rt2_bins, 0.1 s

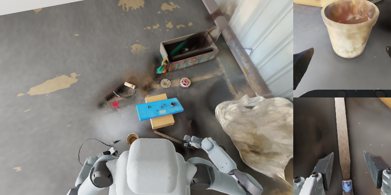R 240 -277 91, 21 45 -87, 92 -40 1, 47. L 189 229 94, 53 -74 -42, -81 -58 -1, 101. Camera 21 14 1561, 39 2 -92, 3 -100 -1

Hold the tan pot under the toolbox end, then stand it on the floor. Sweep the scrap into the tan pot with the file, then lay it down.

0 128 127 128 128 129 129 141 127 127 127 128 128 127 0
